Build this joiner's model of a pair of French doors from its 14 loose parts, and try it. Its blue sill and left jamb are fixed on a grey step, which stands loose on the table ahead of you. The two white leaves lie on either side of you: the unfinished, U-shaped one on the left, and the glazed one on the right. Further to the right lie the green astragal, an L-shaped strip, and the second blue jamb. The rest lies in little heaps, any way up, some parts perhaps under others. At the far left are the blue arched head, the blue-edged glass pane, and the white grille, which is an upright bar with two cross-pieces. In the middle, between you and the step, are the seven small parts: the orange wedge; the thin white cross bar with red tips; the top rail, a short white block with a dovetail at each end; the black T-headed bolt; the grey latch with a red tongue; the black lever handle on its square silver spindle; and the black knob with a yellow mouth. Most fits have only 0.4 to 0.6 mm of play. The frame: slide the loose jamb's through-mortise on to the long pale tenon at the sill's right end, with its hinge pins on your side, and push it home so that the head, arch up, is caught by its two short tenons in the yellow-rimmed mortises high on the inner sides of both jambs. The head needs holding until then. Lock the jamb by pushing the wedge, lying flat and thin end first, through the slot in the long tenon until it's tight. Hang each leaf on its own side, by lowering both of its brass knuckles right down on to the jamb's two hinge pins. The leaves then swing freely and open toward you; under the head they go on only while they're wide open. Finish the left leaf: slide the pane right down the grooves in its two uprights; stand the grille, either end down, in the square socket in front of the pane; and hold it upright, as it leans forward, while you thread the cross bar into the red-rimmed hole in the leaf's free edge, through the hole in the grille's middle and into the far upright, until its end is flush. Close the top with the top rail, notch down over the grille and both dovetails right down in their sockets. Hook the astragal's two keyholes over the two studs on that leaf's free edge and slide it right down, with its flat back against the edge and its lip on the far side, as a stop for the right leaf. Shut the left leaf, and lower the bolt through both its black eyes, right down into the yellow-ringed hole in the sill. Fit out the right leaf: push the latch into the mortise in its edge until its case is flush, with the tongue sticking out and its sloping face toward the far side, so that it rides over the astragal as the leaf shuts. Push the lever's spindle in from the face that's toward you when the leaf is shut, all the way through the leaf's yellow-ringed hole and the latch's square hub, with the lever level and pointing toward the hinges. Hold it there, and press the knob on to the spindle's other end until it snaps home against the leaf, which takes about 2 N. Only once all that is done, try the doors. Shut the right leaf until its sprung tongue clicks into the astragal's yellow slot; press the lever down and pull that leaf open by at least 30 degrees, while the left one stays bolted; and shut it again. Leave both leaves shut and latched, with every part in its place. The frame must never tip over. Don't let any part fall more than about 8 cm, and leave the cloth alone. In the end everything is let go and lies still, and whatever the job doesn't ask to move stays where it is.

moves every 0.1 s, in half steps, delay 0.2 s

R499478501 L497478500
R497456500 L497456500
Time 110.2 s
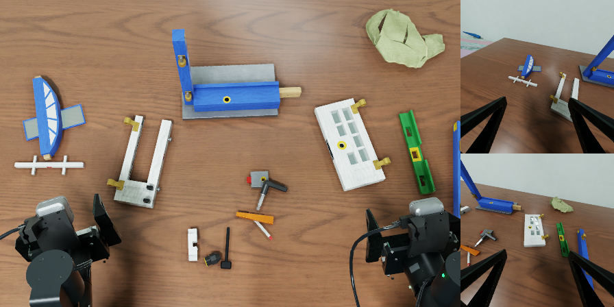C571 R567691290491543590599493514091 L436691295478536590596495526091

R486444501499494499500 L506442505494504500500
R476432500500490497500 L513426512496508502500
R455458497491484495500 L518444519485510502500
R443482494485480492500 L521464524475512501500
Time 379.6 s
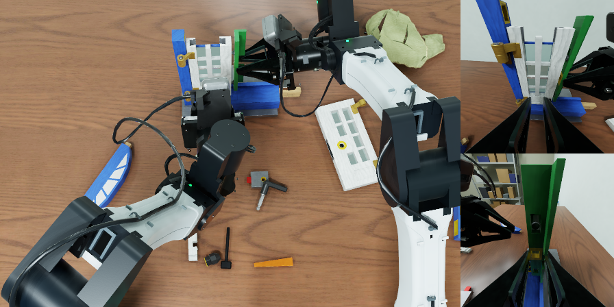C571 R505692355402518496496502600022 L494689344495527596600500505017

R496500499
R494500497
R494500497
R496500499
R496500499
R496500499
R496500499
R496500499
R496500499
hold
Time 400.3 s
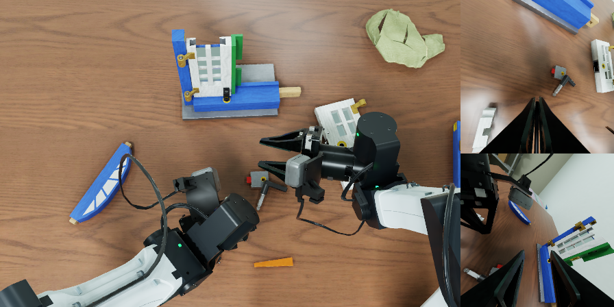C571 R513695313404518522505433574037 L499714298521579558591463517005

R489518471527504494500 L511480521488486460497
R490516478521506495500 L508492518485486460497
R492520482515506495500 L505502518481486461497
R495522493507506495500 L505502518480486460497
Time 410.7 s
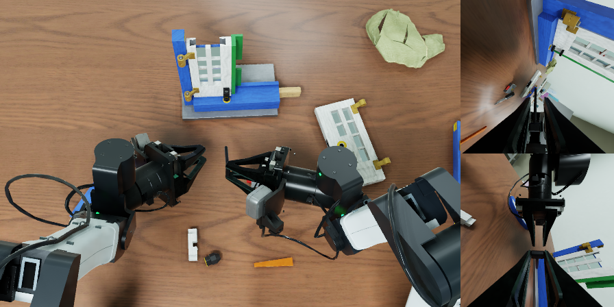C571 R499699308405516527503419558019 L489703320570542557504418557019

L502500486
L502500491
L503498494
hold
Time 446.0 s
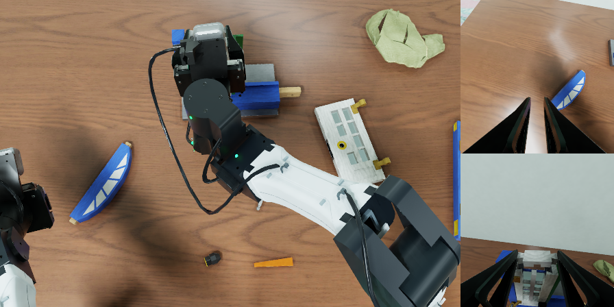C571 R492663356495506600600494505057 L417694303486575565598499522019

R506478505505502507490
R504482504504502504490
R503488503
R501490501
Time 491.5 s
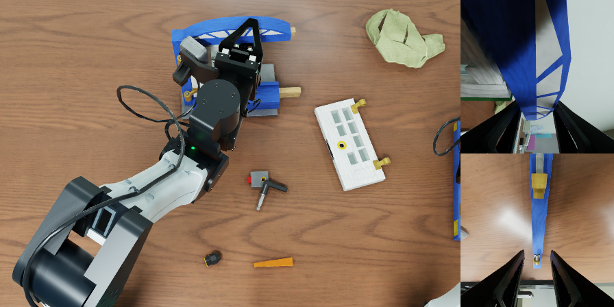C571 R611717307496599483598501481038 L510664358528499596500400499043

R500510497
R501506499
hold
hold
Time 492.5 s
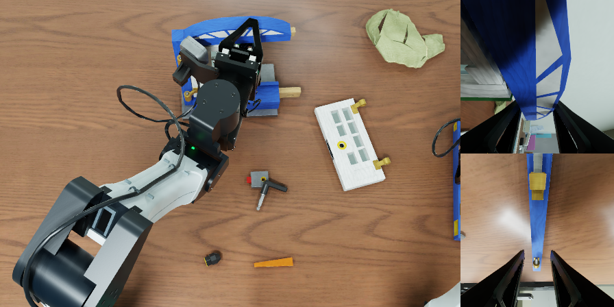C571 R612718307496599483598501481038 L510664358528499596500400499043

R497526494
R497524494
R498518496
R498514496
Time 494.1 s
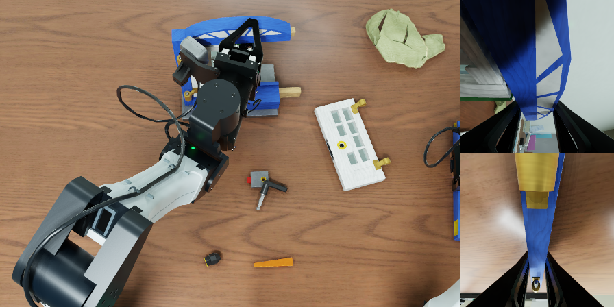C571 R612727307496598483598501481020 L510664358528500596500400499043

R507420536515498492481
R501408544519496491490
R488406537524496489490
R476410530526494489490
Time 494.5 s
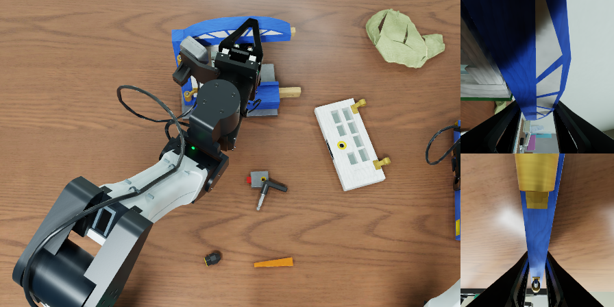C571 R611724306495598482598501481020 L510664358528500596500400499043

R465400533533492484490
R456396530539492481490
R452392535546492479490
R452388538549492479490
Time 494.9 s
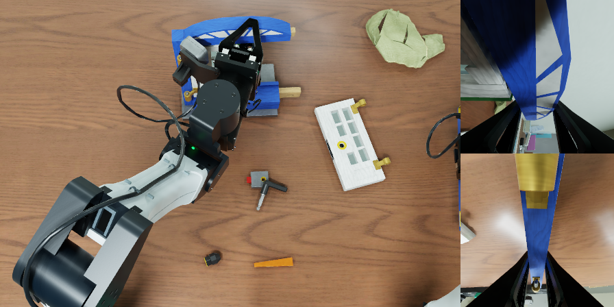C571 R608713310501600493599498485020 L510664358528500596500400499043

R452388535549494479490
R451388534547494481490
R448394534546494479490
R447398535547494478490
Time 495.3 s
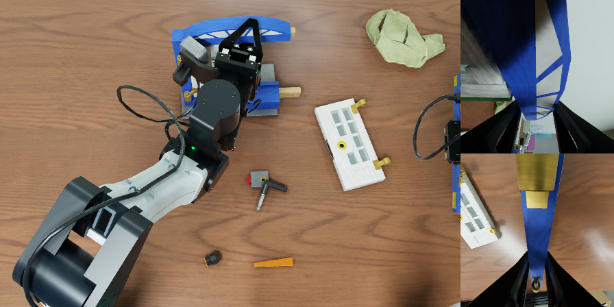C571 R600698316511598517599491491020 L510664358528500596500400499043

R441416538544496481490
R438432538543498485490
R449448532535502488490
R448458531532502491490
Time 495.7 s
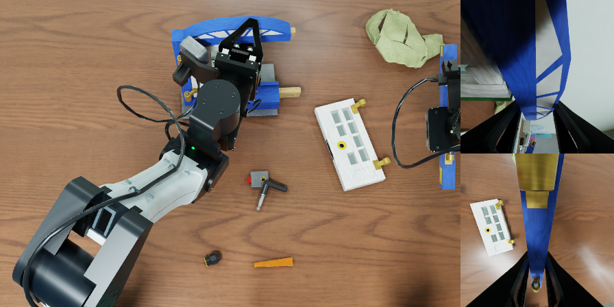C571 R589686323517590541598483496020 L510664358528500596500400499043

R442458537535502494490
R438456538537502495490
R437464537535502497490
R438472538534504498490
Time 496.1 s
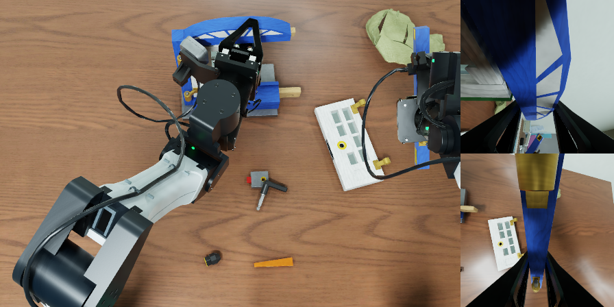C571 R579684330518581555598480498020 L510664358528500596500400499043

R440480540530504500490
R440480540530504503490
R438482541531502504490
R441480535530502506490
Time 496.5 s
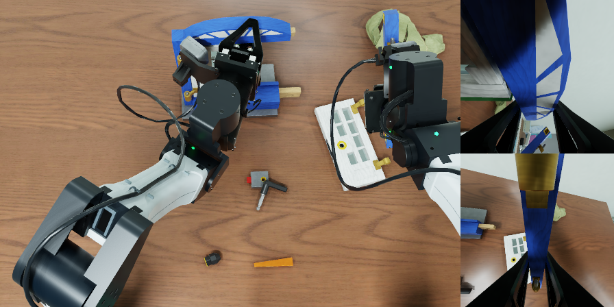C571 R567682338516571569598480498020 L510664358528500596500400499043

R440478537531502507490
R437478540532500510490
R449482532525502509490
R453496528525500512490
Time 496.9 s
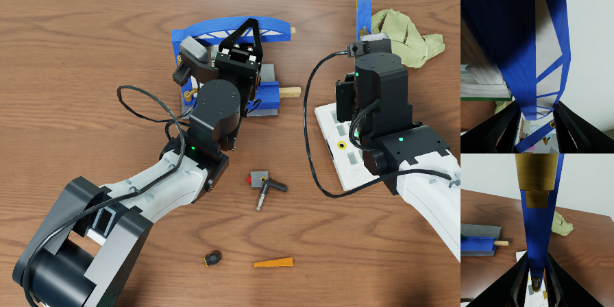C571 R555680346511558581599484499020 L510664358528500596500400499043

R456504530529498516490
R470522527528498514490
R484540521525498512490
R491542516522498512490
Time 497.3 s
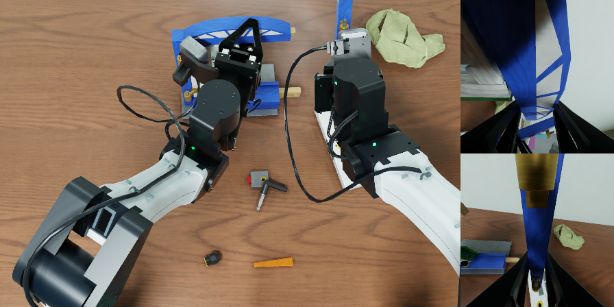C571 R547681352505543590600490499020 L510664358528500596500400499043

R492540515520496510490
R491522510512496508490
R492516509510496507490
R492506512515496508490
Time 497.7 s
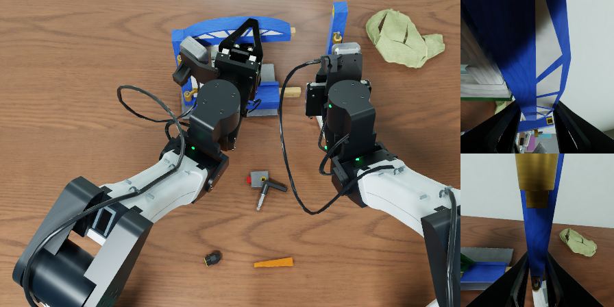C571 R545689355501532595600495500020 L510664358528500596500400499043

R492504512513496506490
R495512509509496505490
R495506509510496507490
R495502509512498505490
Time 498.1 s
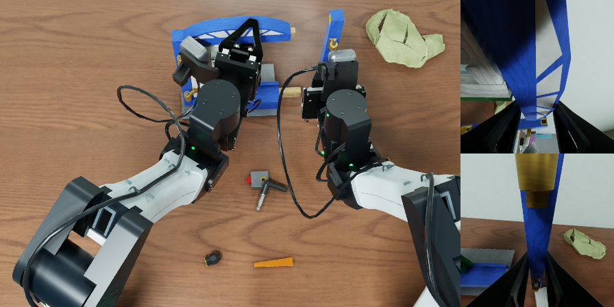C571 R544692357498526597600498502020 L510664358528500596500400499043

R495504509509498505490
R495502509509498505490
R495500509510498504490
R496496507507498504490
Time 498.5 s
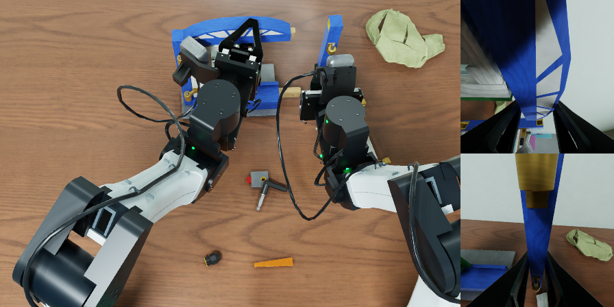C571 R543695358497521598600500503020 L510664358528500596500400499043

R497494503
R497488503
R499484504506500503490
R499484504506500503490
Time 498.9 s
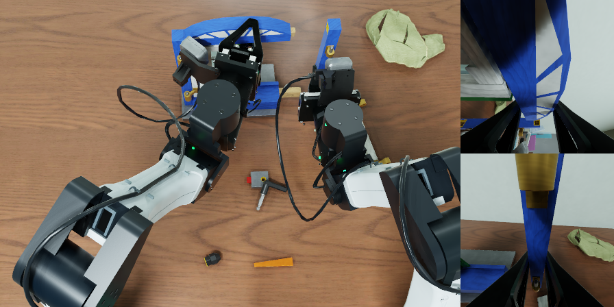C571 R543697358496520598600500504020 L510664358528500596500400499043

R499484504
R499488504
R499488504
R499488504
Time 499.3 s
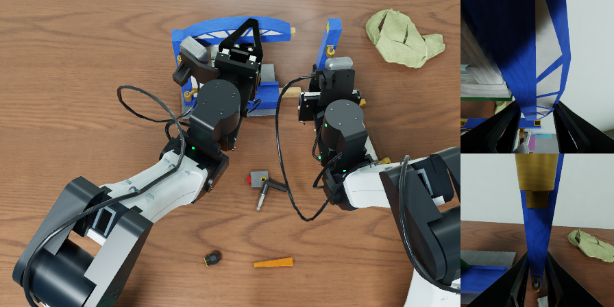C571 R543696358496519598600501504020 L510664358528500596500400499043

R500490503
R500490503
R500490503
R500492503
R500492503
R499492501
R497492503
R497492503
R499492501
R497492503
R497494503
R497492503
R499494501
R499494501
R499496501
R499494501
R499496501
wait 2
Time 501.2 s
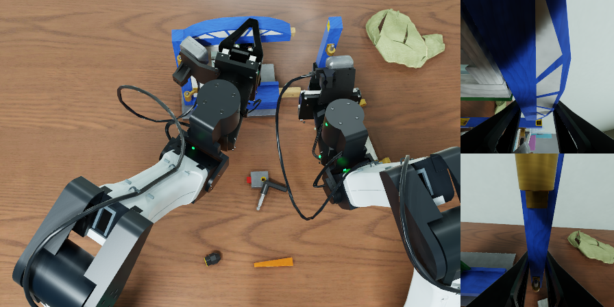C571 R543695359496517598600501504020 L510664358528500596500400499043

R496506499
R494512497
R491520498497498500490
R491530498494498500490
R494536497494500500490
R496538499
R494544497494500500490
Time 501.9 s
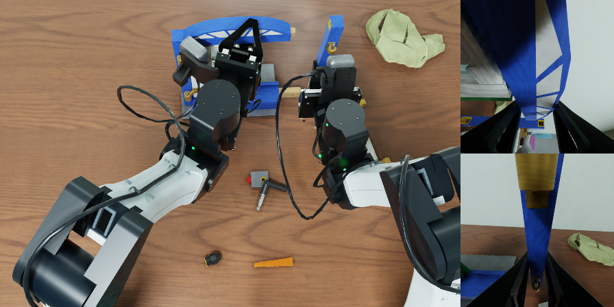C571 R543694359496515599600502504020 L510664358528500596500400499043

R493546499494500500490
R494544497492500500490
R494540497492500500490
R493532496492500500490
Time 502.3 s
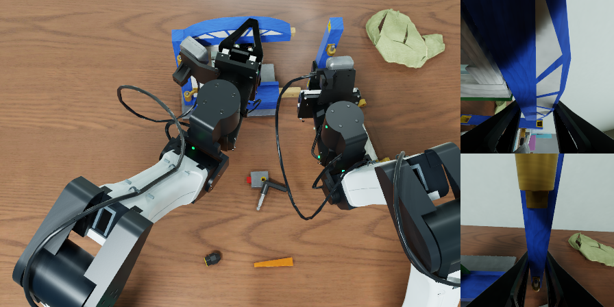C571 R543695359496514599600502504020 L510664358528500596500400499043

R496532496493500499490
R496532496493500499490
R496534496493500499490
R496528496493500499490
R498518496
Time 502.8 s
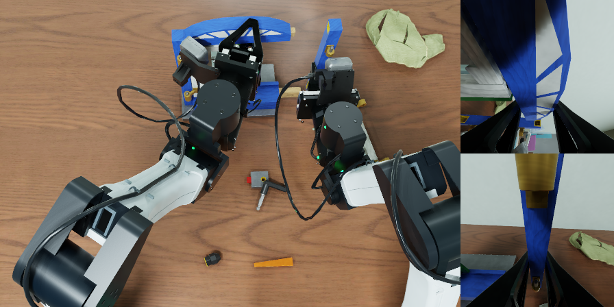C571 R542697359496515599600502504020 L510664358528500596500400499043

R501508499
R503506500
R503506500
R503504500
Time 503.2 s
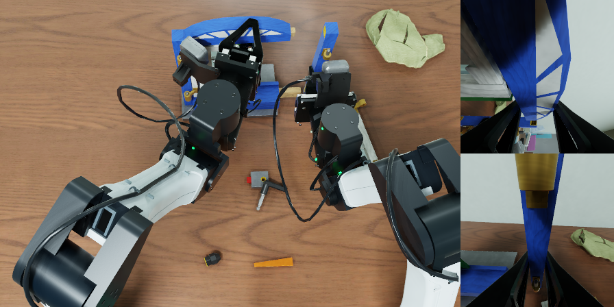C571 R541699359495517598600502504020 L510664358528500596500400499043

hold
hold
hold
hold
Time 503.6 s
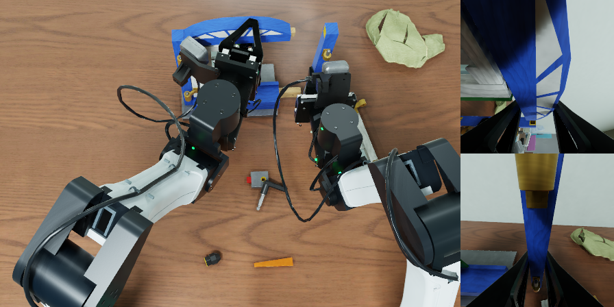C571 R542700359496518598600502504020 L510664358528500596500400499043

hold
R496500499
R490502499
R487502499
R486500501
R490496502
R496496502
hold
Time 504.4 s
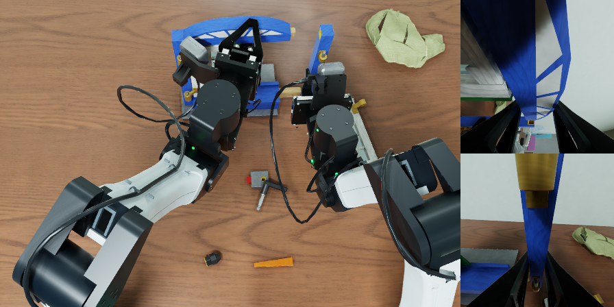C571 R540700358496518598600502504020 L510664358528500596500400499043

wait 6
R496498502
R494498500
R492498500
R490500499
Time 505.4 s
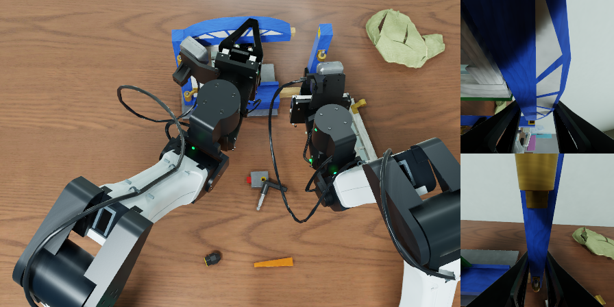C571 R539700359496518598600502504020 L510664358528500596500400499043

R492500500
R494502500
hold
hold
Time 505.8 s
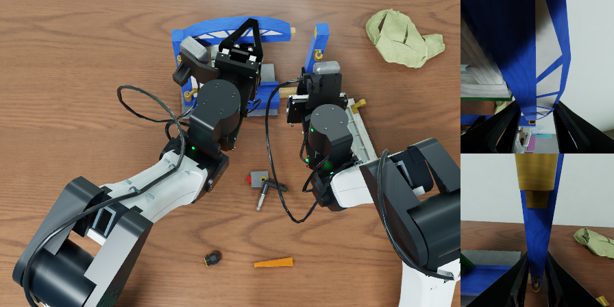C571 R538700359496517598600502504020 L510664358528500596500400499043

hold
hold
R494500500
R490500499
R487500499
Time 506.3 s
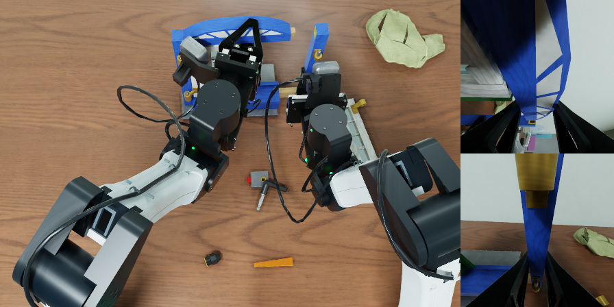C571 R538700359496518598600502503020 L510664358528500596500400499043

R482500499
R479500500
R484500499
R489500498
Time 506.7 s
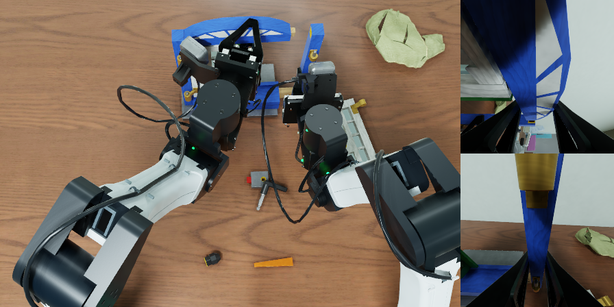C571 R536700359496518598600502504020 L510664358528500596500400499043

R490498499501500501490
R493498499
R494500500
hold
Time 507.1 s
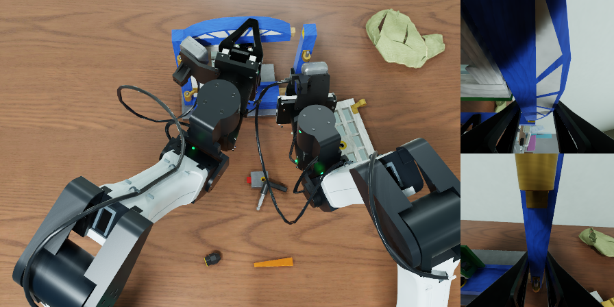C571 R533700359495517598600502505020 L510664358528500596500400499043

hold
hold
hold
R501498499500500500529 L501500499
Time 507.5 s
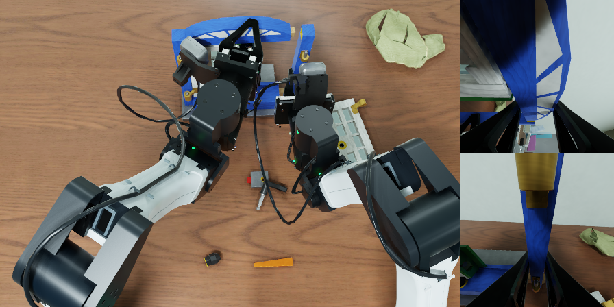C571 R532700359495517598600502505020 L510664358528500596500400499043

R501498499500500500529 L503500497500502503490
R510528492492500503522 L503502497
R516558485482500505500 L503502497
R523586480473498506500 L503502497
R520584478475496504500 L503502497
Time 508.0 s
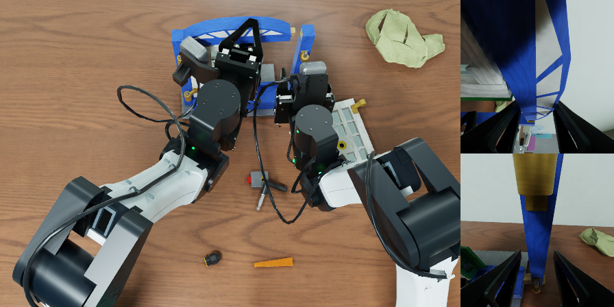C571 R532700359495517598600504504047 L510664358528500596500400499043

R516582477474494511500 L504502496500504503490
R507580477470492518500 L504502496
R499572483473490518500 L504502496
R491554492480492519500 L504502496
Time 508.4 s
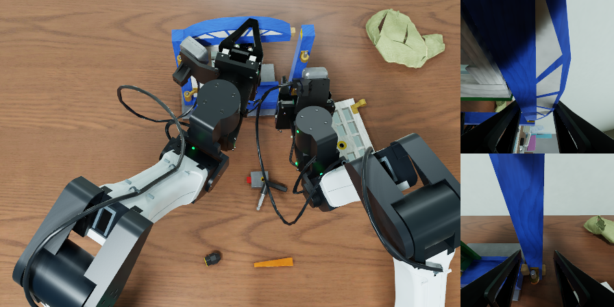C571 R533708358493526596600509505047 L510664358528500596501400499043

R480538493486492512500 L504502496
R473526491490492508500 L504502496
R475520491494494503500 L504502496
R477520490494494500500 L503502497
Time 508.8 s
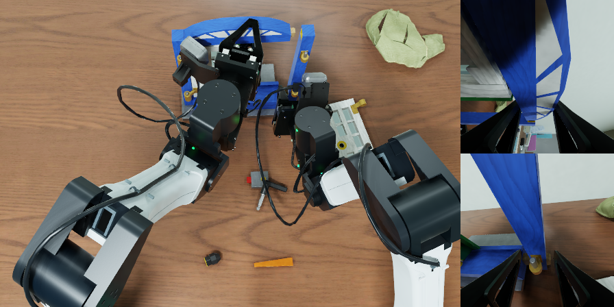C571 R531715357488533593598517506047 L510664358528500596501400500043

R478516491494494500500 L503502497
R474510493496494502500 L503502497
R471504493497492503500 L503500497
R469502493499492501500
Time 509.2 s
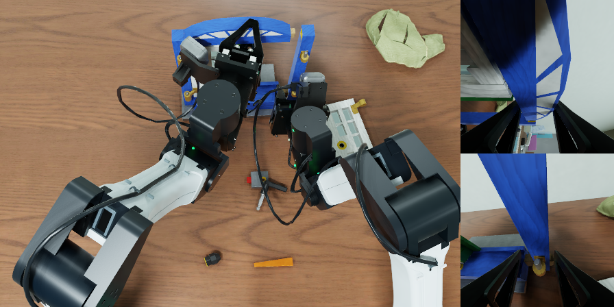C571 R530715358489533594598518505048 L511665358528500596502400499043

R483506492497494500500 L503498497
R484504494499494501500
R483500495499494501500
R483500495499494501500
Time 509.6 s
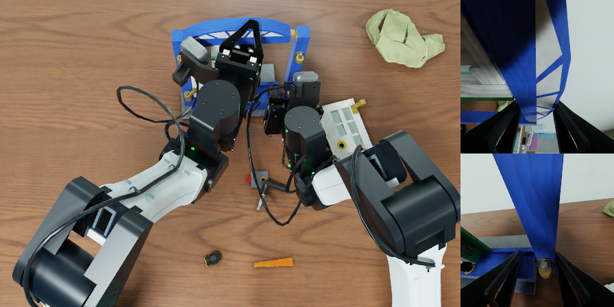C571 R527714357487532594598519507048 L511665358529500596503400499043

R481502494499494501500
R484504494
R488504495
R488506495
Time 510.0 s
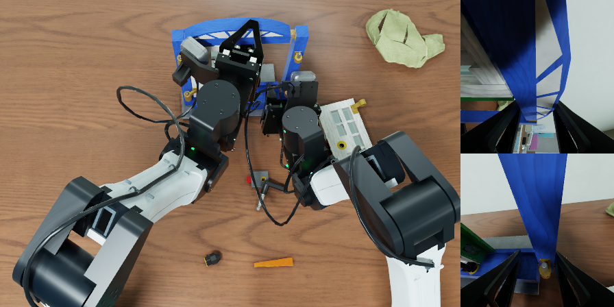C571 R526713357486531594598520508048 L511665358529500596503400499043

R488506495
R488506495
R487506494497494500500
R488506495
R490504496
R491504495
R491504495
R491504495
R491504495
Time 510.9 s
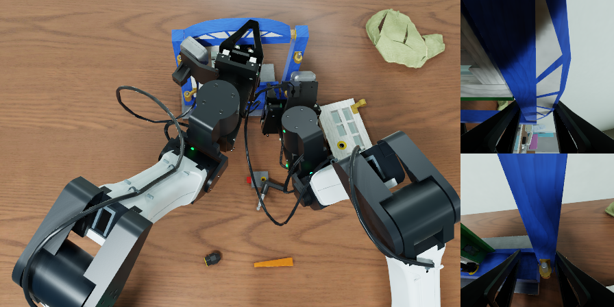C571 R526713357486531594598520508048 L511665358529500596502400499043

R491504495
R491504495
R491504495
R493504496
R493504496
R493502496
R493502496
R516482501503502500500
R538462505508508500500
R560444508513512501500 L501498499501502499490
R561444507513512501500
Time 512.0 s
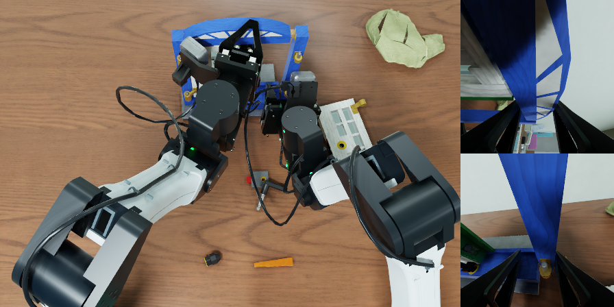C571 R526713357486532594598520508048 L511665358529500596502400500043

R563430508517516499500 L500500497
R571424508521520498500 L500500497
R562408503527522497500
R554400497530524497500
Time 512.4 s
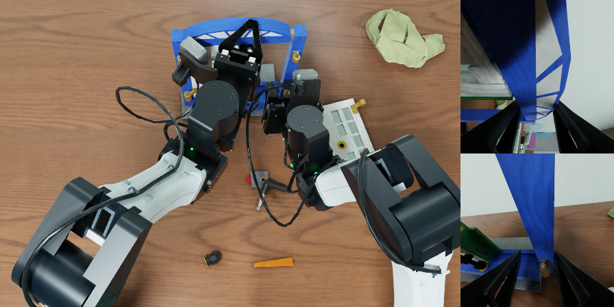C571 R525709356482530594597522512048 L511664358530500596501400499043

R552406499528524499500
R555416499524526497500
R550426510521526498500
R543424518521526500500
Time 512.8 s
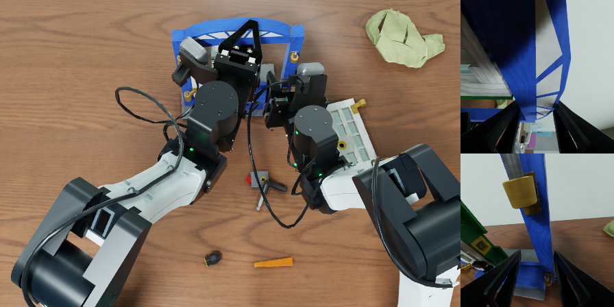C571 R525697356480518596596523515048 L511664357530499595501400499043

R533452517514522499500
R525468514510520501500
R525470514510518501500
R519480512506514500500
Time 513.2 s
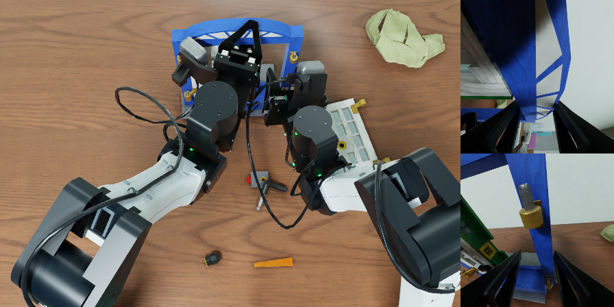C571 R525695356482516597597521514048 L511664357530499595501400499043

R512490511504512498500
R508494510504510498500
R508496510503508500500
R505500507501506499500
